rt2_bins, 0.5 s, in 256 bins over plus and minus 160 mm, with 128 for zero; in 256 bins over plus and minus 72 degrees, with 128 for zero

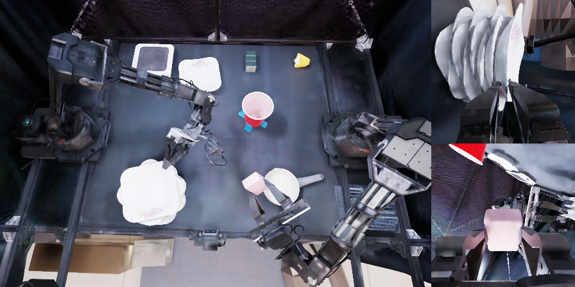R -200 -118 194, 86 50 -8, -48 75 -46, 35. L -133 130 127, -80 49 -35, -30 18 94, 8. Camera -314 -22 805, 35 2 -94, 3 -100 -1

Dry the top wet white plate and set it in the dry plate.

0 128 128 128 128 128 128 255 127 128 138 128 128 128 255
